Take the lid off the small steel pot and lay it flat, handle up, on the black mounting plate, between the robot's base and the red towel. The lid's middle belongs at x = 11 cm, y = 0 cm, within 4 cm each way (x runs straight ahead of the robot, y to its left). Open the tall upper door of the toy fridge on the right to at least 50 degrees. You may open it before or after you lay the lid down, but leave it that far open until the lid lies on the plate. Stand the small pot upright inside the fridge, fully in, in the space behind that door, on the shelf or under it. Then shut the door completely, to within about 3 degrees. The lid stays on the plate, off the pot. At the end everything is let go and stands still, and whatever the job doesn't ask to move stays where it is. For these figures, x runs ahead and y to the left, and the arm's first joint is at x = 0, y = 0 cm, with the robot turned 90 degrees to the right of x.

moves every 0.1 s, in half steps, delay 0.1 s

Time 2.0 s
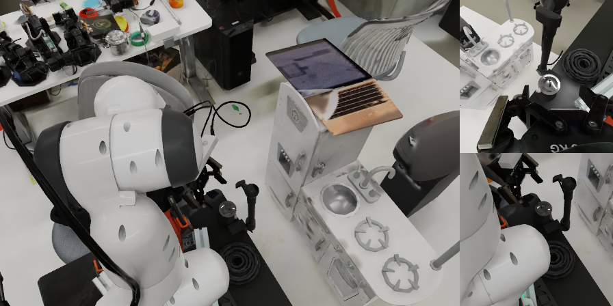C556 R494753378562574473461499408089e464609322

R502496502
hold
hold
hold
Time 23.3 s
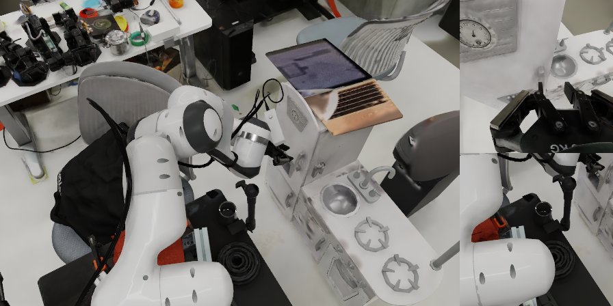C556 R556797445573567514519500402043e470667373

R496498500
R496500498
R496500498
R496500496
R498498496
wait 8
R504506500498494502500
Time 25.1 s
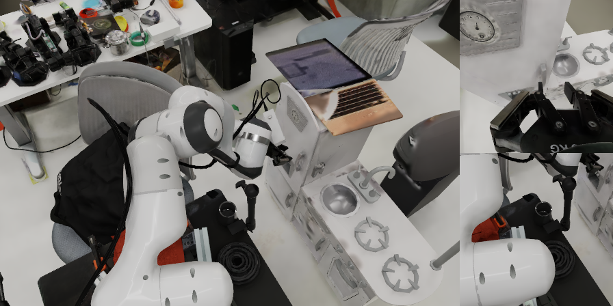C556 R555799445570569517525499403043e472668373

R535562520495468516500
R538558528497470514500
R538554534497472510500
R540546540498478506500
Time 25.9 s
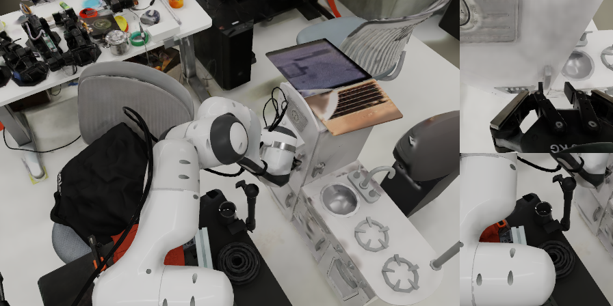C556 R564809448559576526541499409043e485678373

R528522530
R519520525
R511520519
R507518516
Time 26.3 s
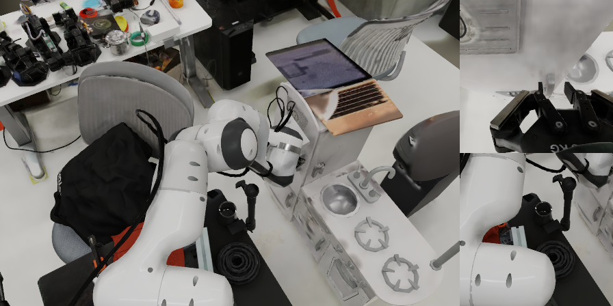C556 R568809450558577528543500410043e490680373

R507516514
R507516512498498500460
R509514512498498500460
R508514508498498500461
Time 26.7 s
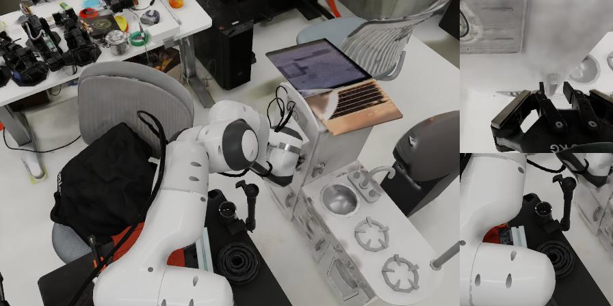C556 R567810451557577528543500410035e490681372

R506510506500498498470
R504506504500500498480
R500502504500500498487
R500502504500500498487
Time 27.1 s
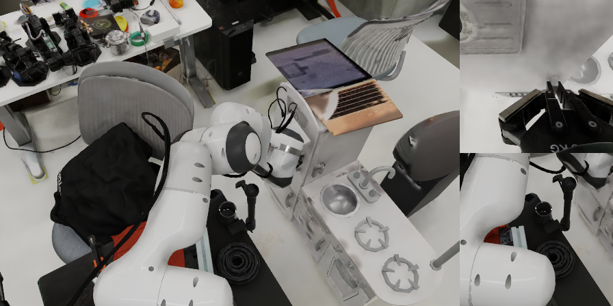C556 R568811452557577528543500410013e492682372

R500502504500500498487
R500502504
R500502504
R500502504
R500502504
R488502501500506498490
R478502497500512498490
R453502491500524500490
R429502486500534500490
R403502482500542502490
R385502481500546504490
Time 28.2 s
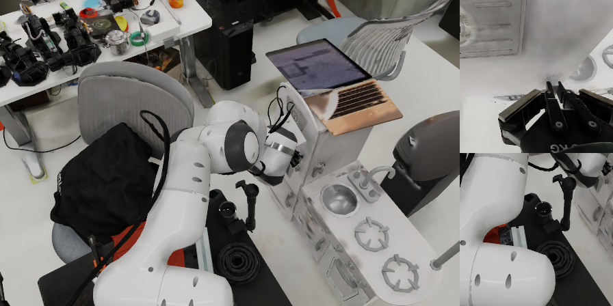C556 R567811451562576521533499406014e490680373

R375502487502546506490
R373502493504546506490
R384502501504540506490
R394502506504536506490
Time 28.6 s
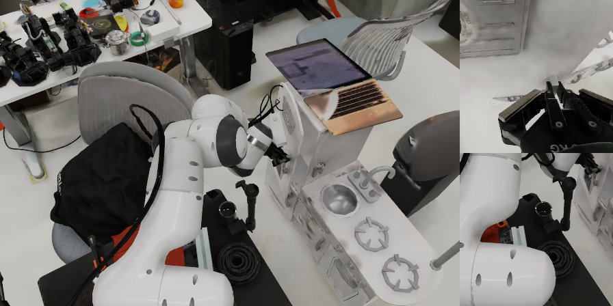C556 R553811449566575504509497400014e483677374

R415502511506530504490
R433500512506526502490
R451500511506520502490
R465500510506516500490
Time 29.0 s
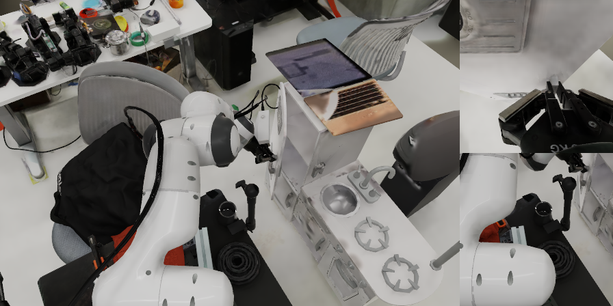C556 R541811449564577494493497400013e479676374

R480500507504510498490
R488500505504506498490
R492500504504504498490
R494500504504504498490
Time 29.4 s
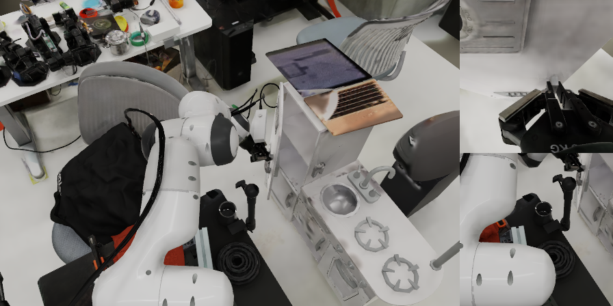C556 R538811450563577491489498401013e478677374

R494500504504502498490
R496500504
R496500504
R496500504
R498500504
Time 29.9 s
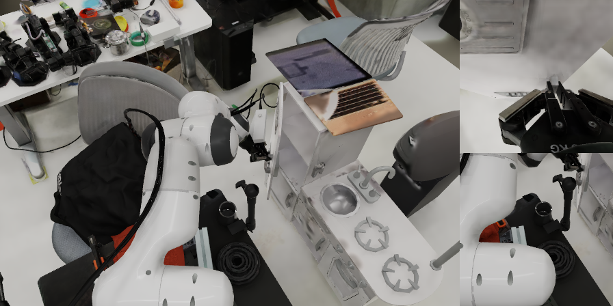C556 R538811450563577491488499401013e478677374

hold
R502500502502500498523
R502500502500498498523
R502500502500498498522
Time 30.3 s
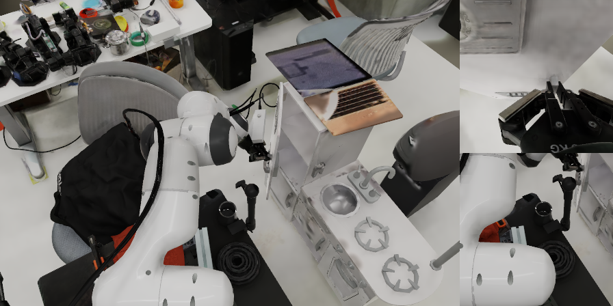C556 R537811450563577491487500401018e478677374

R504500500500498498513
R506496498
R504496498
R502496498
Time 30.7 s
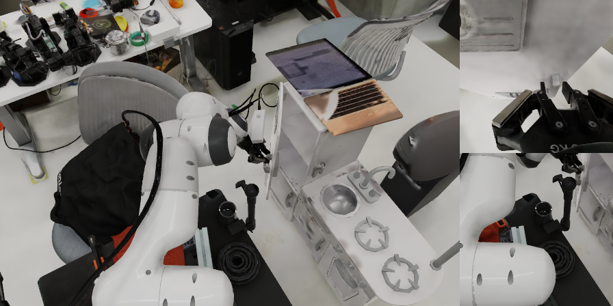C556 R537812450564577492487500401036e477678375

hold
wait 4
R496484498500494502500
R492472498500488502500
R480438497498476504500
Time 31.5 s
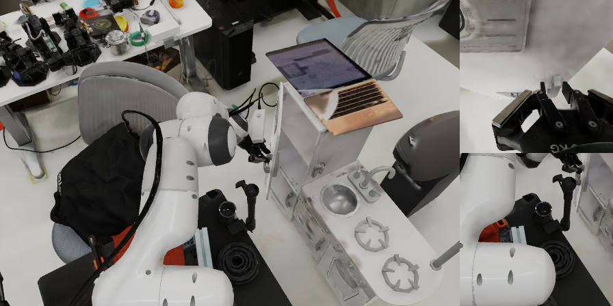C556 R537812451564577493489501401036e477677374

R472408494498468506500
R469372482496472504492
R472344468496482500492
R477330457494494496485
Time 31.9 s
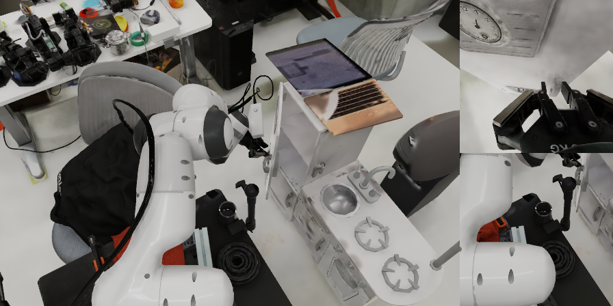C556 R535802453564577503502502400031e475667373

R481330449494502494491
R485340443494508492486
R490350440491512490493
R497364444491512490487
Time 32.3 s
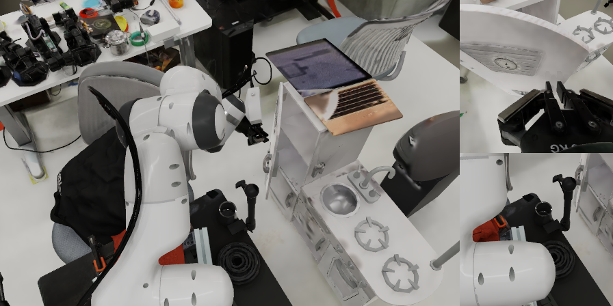C556 R533779451566575503502503400014e472649366

R501374448491514490492
R523394453494518492491
R544410457494522494500
R572438464494526496500
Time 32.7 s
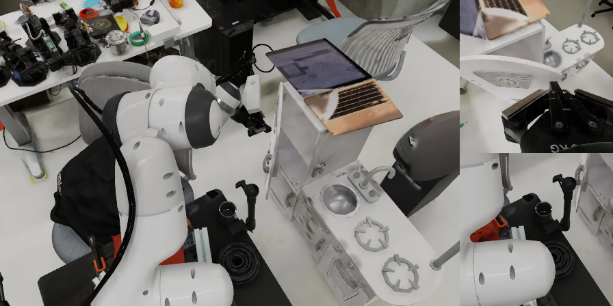C556 R535762446570572499495503400001e470638360

R591462473492528500500
R597482486492528502500
R598494502494528502500
R582508529494522502500
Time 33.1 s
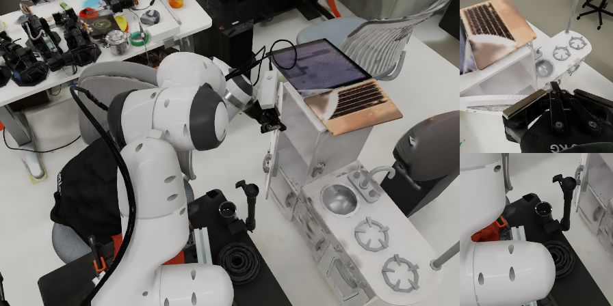C556 R547755442570571489482503402000e473637359

R563522552494516502500
R538532570494508502500
R521538579494504504500
R496534572494500506500
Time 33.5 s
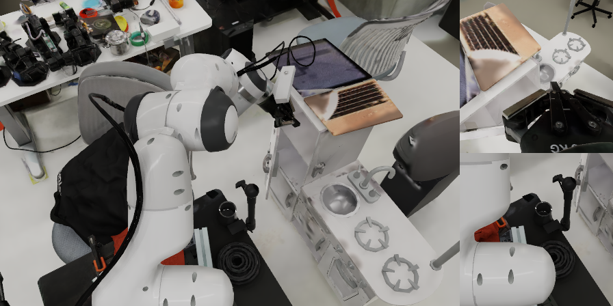C556 R557756447569571485476503403000e478643363

R480526565494498506500
R465516550494496506500
R456506539492494506500
R450502529492494508500
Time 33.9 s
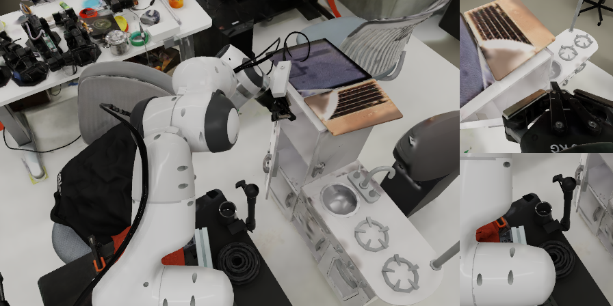C556 R554759456568572487479503402000e478650367

R447498525492492508500
R443498523494492508500
R439498522494492508500
R437496524495490510500
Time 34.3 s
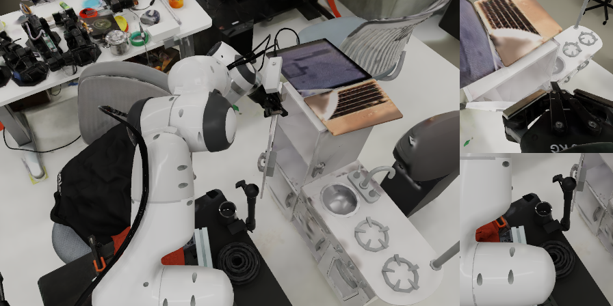C556 R548759461568573491483503401000e477651367

R439494524495488510500
R439494526495488512500
R441494525495486512500
R444492529497484512500
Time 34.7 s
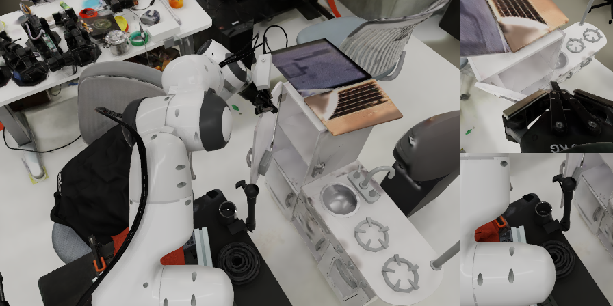C556 R540759465566575494489502401000e475650367

R446494531497484512500
R448494533497484512500
R452494535497484512500
R456494533497486512500
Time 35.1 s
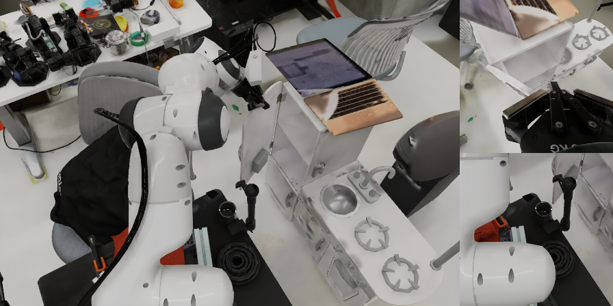C556 R533759468565576498496501400000e474650367

R460496530497486510500
R465498526497490510500
R471500522496492508500
R481500515498494508500
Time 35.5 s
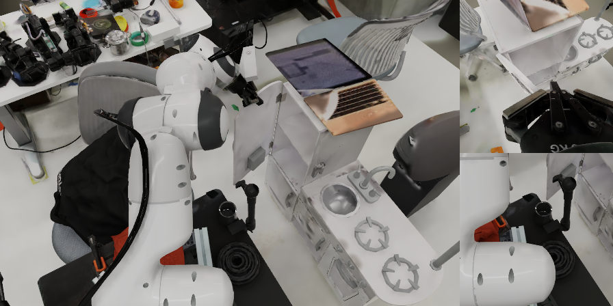C556 R528758473563578502503501400000e473650367

R487502511498496506500
R492502508498498506500
R492502506496498506500
R492502504496498506500
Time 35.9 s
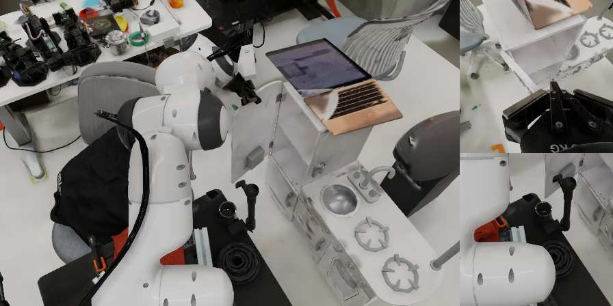C556 R527757474562578503504501400000e473650367

R492502504496498506500
R494502504
R498504504
hold
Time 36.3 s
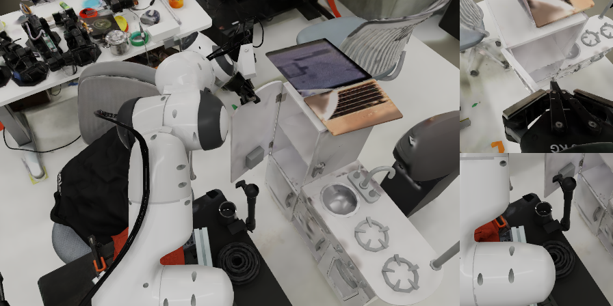C556 R525757475561580504505500400000e473650367

R504504500
R504504498
R502504498
hold
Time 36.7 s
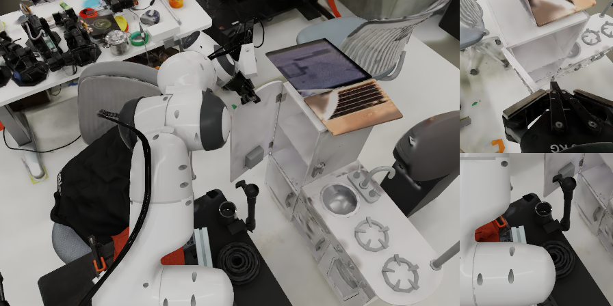C556 R526758475560580503506500400000e474650367

hold
hold
hold
hold
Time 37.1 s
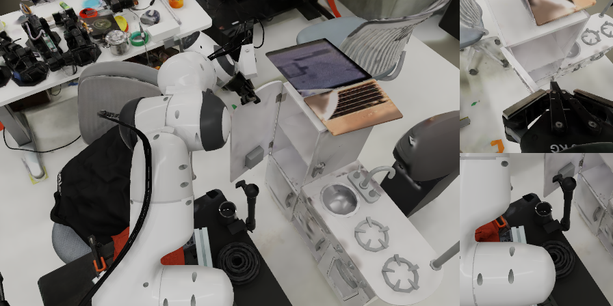C556 R526758475560580503505500400000e474651367

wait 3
R501492488
R505484478
R507466449500502500500
R512448423500506500500
R501428386502520500514
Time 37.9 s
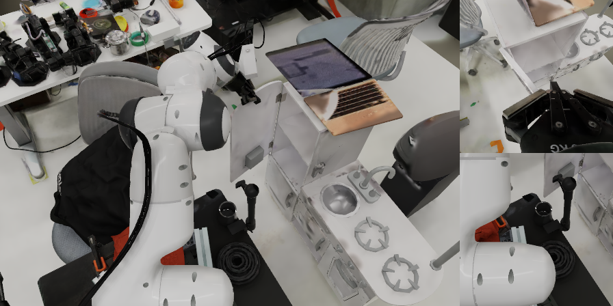C556 R526758474560580502505499400000e474650367

R488416358502536502506
R464424338502544500515
R446436327500546498507
R434462324500542494526
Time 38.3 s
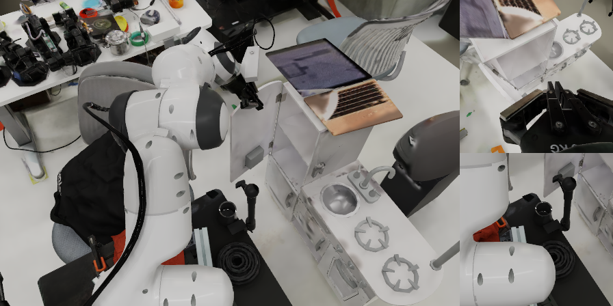C556 R526748458559580492489499401014e472638360

R429480322499540490517
R429492322499536488532
R432496324499536488524
R434496328499534486531
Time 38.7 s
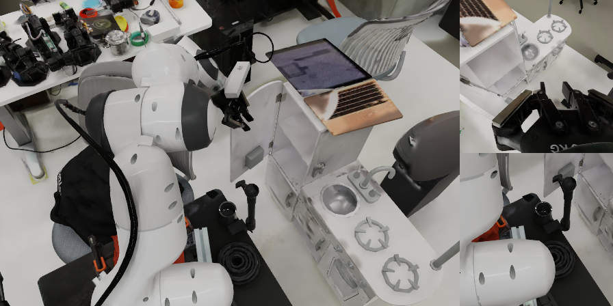C556 R515746436560577478469497405041e467628351

R436494331499534486522
R436500333499532484526
R438508337497530482517
R441520345495526480511
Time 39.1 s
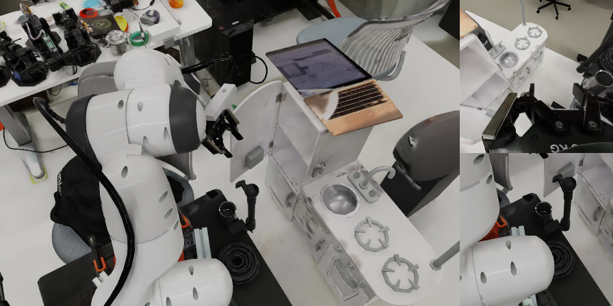C556 R505748414562571466454497411075e463623346

R443530353493522478500
R450534371493518478500
R457536386493516476500
R467532410493512478500
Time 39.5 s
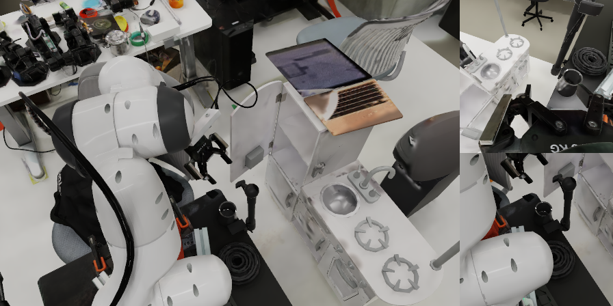C556 R496753395564562455445497417082e459622344

R476532425495510480500
R483524445497508484500
R489518457497508488500
R496508472500506492500
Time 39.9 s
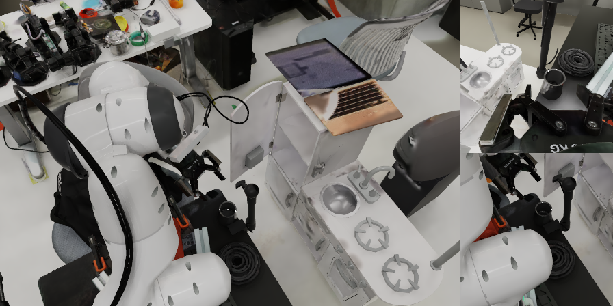C556 R491758384567555450441498419082e455625346

R501502482502504494500
R503498488504502496500
R503496490504502496500
R504496492504502496500
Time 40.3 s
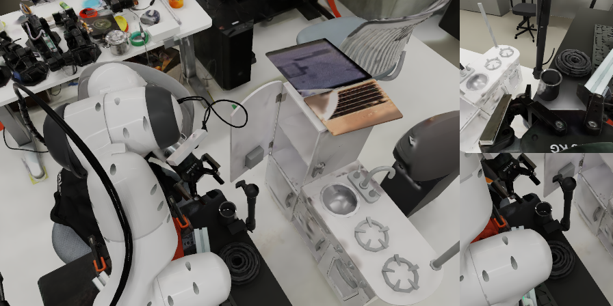C556 R490759383567553449441497420082e454626347

R504496492504502496500
R504496492
R502496492
R502496494
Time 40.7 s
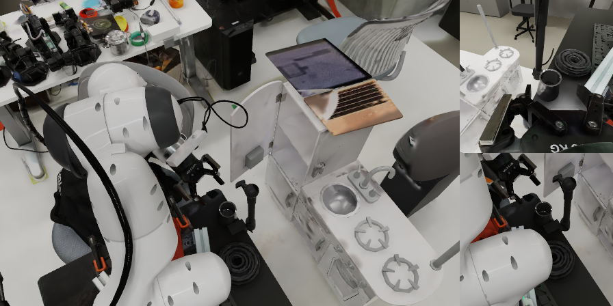C556 R490759382567553448440499420082e454626347

R502494498
R504494500
R504494502
R504494502
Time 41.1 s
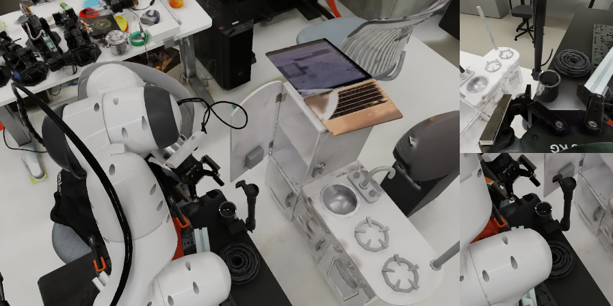C556 R490759381568552448440500420082e453626347

R502496502
hold
hold
hold
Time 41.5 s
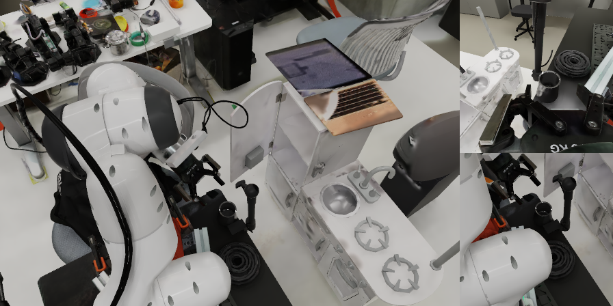C556 R491758381568553448439500421082e454625346

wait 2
R508512498
R514522491
R525538483
R533552478
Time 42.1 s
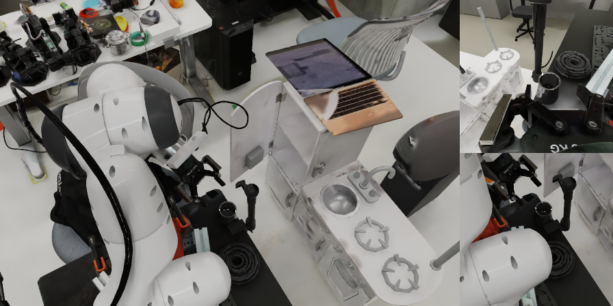C556 R492758380568552449440500420082e454625346

R537560478
R537562478
R533558482
R529552486
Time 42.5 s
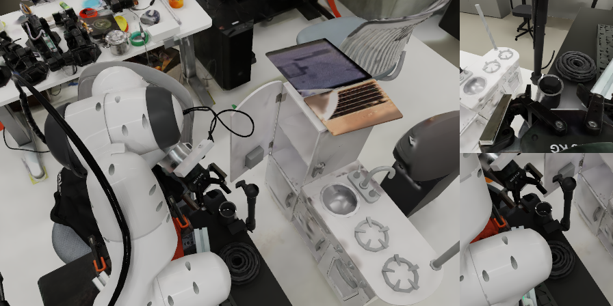C556 R496763377568552449441499419082e454626347

R523544491
R520538495
R514532499
R510526501
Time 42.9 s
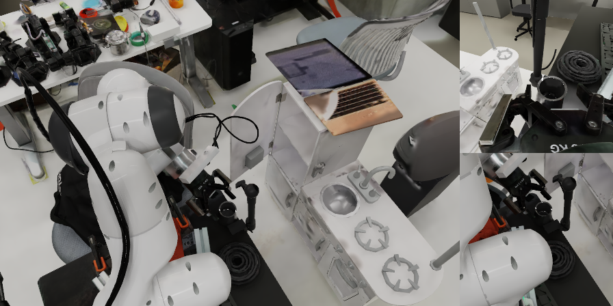C556 R499767374569552449441499419082e455628349

R506524504
R504522506
R504522506504504500460
R504522506504504500460
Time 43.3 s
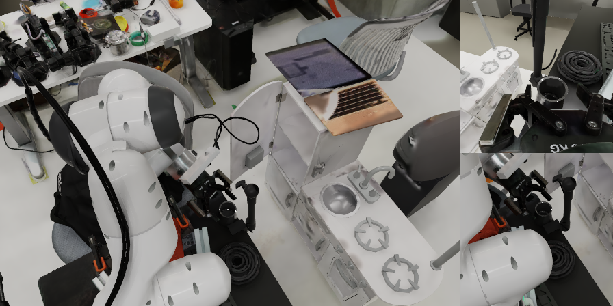C556 R500768374568552449441499419080e455628349

R506520504502502500460
R504514506502502500460
R500508506500500500460
R496502506500500500460
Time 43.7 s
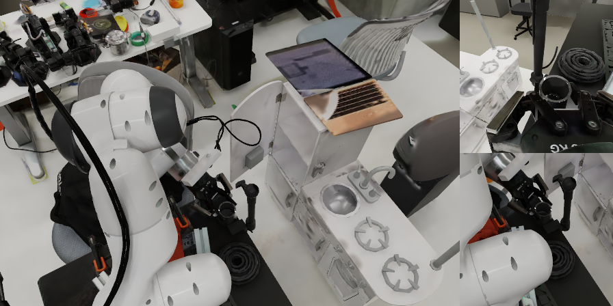C556 R501770374568553449440500420056e455629350

R496502506500500500460
R496502506500500500460
R496502506
R496502506
R496502506
R496502506
R496502504
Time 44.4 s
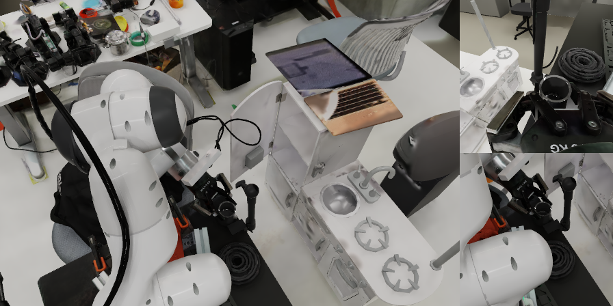C556 R501770374568553449440500420056e455629350

R496502504
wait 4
R498488502
R496474502
R496446506
